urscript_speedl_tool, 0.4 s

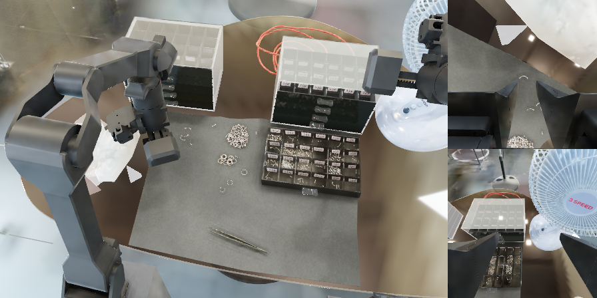R 306 426 430, 13 64 76, 99 0 -17, 85. L -139 662 459, -1 100 -3, -32 3 95, 25. Camera 702, 0 83 56, 100 0 0

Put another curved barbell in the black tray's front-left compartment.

speedl(in_tool([0.000, 0.000, 0.000, 0.00, 0.00, 0.00]), a=5) # right
rq_move(3) # right
speedl(in_tool([-0.004, -0.006, 0.026, -0.01, 0.00, 0.04]), a=5) # left
rq_move(179) # left
